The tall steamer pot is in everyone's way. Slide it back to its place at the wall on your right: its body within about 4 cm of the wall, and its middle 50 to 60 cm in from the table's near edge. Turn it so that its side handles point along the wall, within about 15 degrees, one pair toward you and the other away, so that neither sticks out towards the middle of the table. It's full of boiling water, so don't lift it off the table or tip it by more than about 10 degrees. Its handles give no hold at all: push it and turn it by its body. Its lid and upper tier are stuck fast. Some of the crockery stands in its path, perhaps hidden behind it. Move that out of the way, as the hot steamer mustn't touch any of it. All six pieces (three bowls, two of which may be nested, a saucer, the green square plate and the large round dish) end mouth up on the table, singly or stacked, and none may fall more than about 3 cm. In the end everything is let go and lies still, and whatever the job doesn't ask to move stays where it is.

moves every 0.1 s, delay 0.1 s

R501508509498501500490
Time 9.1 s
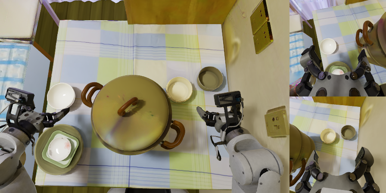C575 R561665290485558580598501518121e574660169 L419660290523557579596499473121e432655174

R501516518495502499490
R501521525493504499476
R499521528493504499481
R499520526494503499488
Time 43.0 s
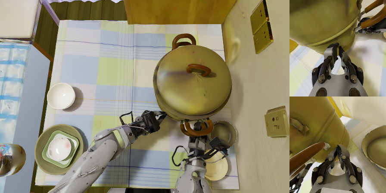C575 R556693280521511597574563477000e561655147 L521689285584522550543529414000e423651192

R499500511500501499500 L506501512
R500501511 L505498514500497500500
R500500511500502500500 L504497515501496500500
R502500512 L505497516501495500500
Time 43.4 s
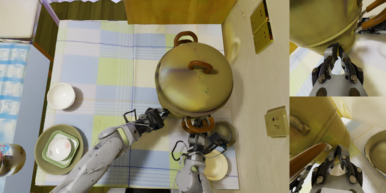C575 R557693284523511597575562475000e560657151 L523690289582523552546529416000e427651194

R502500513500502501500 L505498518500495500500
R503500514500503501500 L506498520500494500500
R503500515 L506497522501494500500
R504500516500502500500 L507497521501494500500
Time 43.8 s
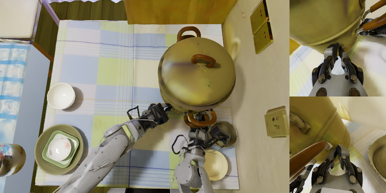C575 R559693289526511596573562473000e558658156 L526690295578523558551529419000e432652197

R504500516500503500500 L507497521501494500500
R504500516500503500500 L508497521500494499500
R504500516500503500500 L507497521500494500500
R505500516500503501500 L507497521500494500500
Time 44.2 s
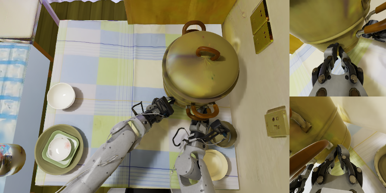C575 R562693295531511595573561469000e557659162 L530690302573523564558529423000e439651200

R504499516500503501500 L507497521501494500500
R504499516 L508497520501494500500
R504500516500502500500 L508497520500495500500
R505501516500503500500 L509498520500495500500
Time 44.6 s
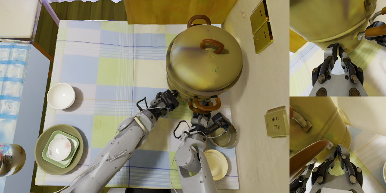C575 R564693301534511593571562467000e556660169 L533690309568523569563529428000e446649204

R504500516 L508497520501494500500
R504499516500502501500 L508497519501494500500
R504500515500503500500 L508498517500495500500
R501500510 L505498513500497499500
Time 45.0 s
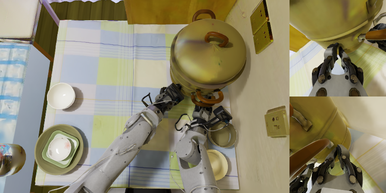C575 R567693307538511592570562464000e555660174 L536690316563523574568529433000e453646209

R500500508 L504497511500497499500
R501500508500501501500 L503498511500497500500
R501500508 L504497510500497500500
R500500507 L503497509
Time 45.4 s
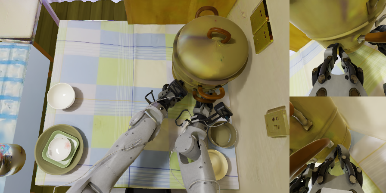C575 R568693310539511591569562463000e554660178 L538690320560523576571529435000e457644212

R499500505 L502497506
R499500505500501500500 L501497506501498500500
R500500505 L502497508501497500500
R500500506 L503498508
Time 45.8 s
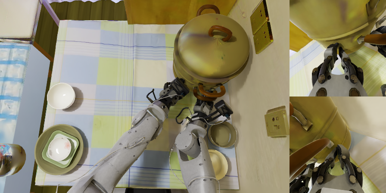C575 R569693312541511591569562462000e554660180 L539690321558523578572530437000e460642213

R499500504 L502497506
R498500502 L500497504
R497500501 L499497502
R497500501 L499497502
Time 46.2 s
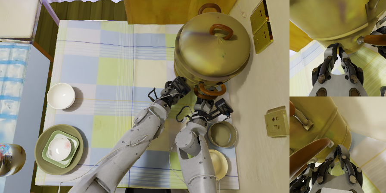C575 R569693313541511591569562462000e554660181 L540690322558523578572530437000e462640215

R498500501 L499497502
R498500501 L499498502
R498500501 L499498502
R498500500 L499499502
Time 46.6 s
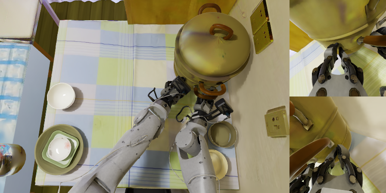C575 R569693313541511591569562462000e554660181 L540690323558523578572530438000e462640215

hold
hold
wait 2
R501499493500500500514 L495499496500499499514
R502498487500500500506 L490497492500499500506
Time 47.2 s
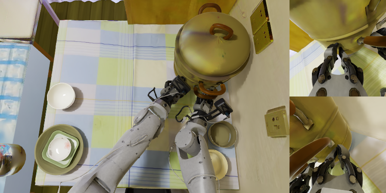C575 R569693312540511591568562462002e554660179 L540688323558522579573530438002e460642213

R503497478 L482500485499500500506
R505497472499500498500 L479500480
R507496468 L478500478499500501518
R508497467499499498505 L479499478500500501517
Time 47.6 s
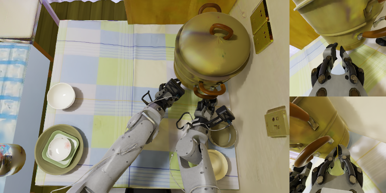C575 R569690303540511591569562463003e555660170 L532686317557522579574529439012e451648206

R507496467499499499507 L480499479500501501537
R507496467499499499506 L480500480499501501529
R506495471499499498517 L481498481499501500540
R505495475499500498515 L481498482499500500533
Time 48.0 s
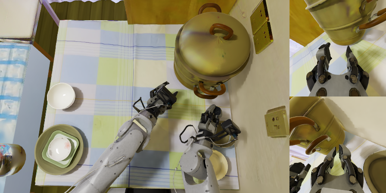C575 R571687290538511592570561463017e557658157 L523683309558522579573529438065e441652197

R504495481499500498535 L482499484499500501540
R504495487500499499528 L486500485499500501533
R504497492500499499517 L489501489500500500520
R504497493499499499533 L491502491500501500522
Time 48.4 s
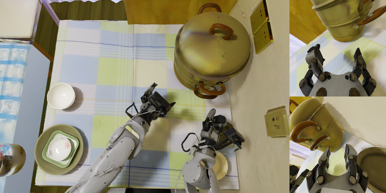C575 R572686285538510592571561464048e558657152 L519682305557522579573529439103e436653192

R503496493499500498530 L491502492499500501517
R504496494500500498519 L493502493499500501510
R503497494500499499530 L497503495
R503496494499499499527 L498504497
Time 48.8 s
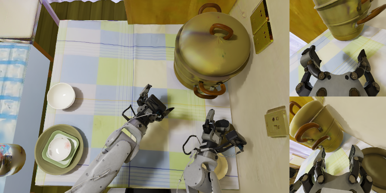C575 R572684283537510592572560465088e559656149 L516681303557522579573530439120e434654190

R503497494499500499517 L500503498
R503497495500500499519 L499504498
R503497495500500499517 L499504498
R503498497500500499510 L499504498
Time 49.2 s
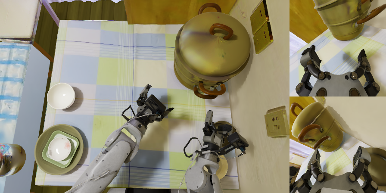C575 R572682281537510592572560465119e560655147 L516681303557522579573530439120e434654190

R502500498 L500503498
R502501499 L500502499
R502501499
R502500499
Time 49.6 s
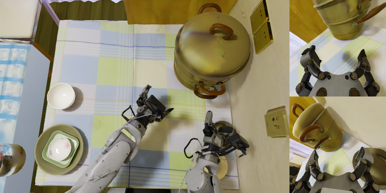C575 R572682281537510593572560465120e560655147 L516682303557522579573529438120e433654189

R502500499
hold
hold
hold
hold
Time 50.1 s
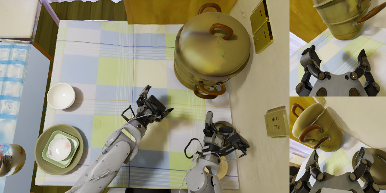C575 R573682281537510592572559465120e561655147 L516682303557523579573529438120e433654189

hold
hold
hold
hold
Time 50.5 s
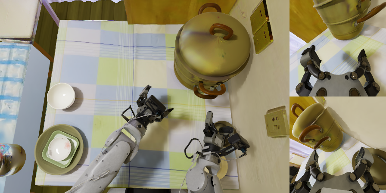C575 R573682281537510592573559465120e561655147 L516682302557523579573529438120e433654189

hold
hold
hold
hold
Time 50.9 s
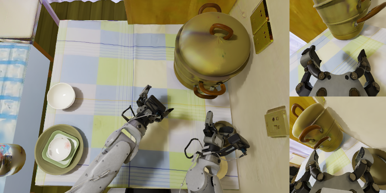C575 R573682281537510592573559465120e561655147 L516682302557523579573529438120e433654189

hold
hold
hold
hold
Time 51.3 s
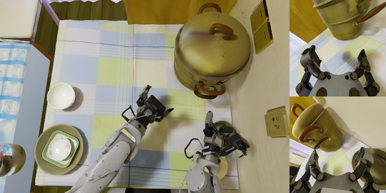C575 R573682281537510592573559465120e561655147 L516682302557523579573529438120e433654189

done
